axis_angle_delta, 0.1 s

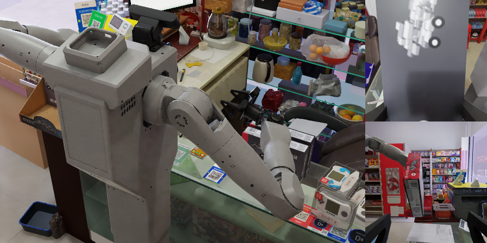R 455 -138 383, 0 95 30, 100 0 -1, 86. L 401 328 395, 0 -93 -36, -100 1 -2, 54. Base. Head 0 55. Camera -1111 -825 1466, 71 41 -58, 50 -87 0

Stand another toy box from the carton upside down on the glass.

right position: 0.0 0.0 0.0; rotation: 0.81 -0.53 -0.25 0.2; gripper: 8.7
left position: 0.8 -2.3 0.1; rotation: -0.98 0.00 0.19 3.6; gripper: 1.2
base: 0.0 0.0 0.0
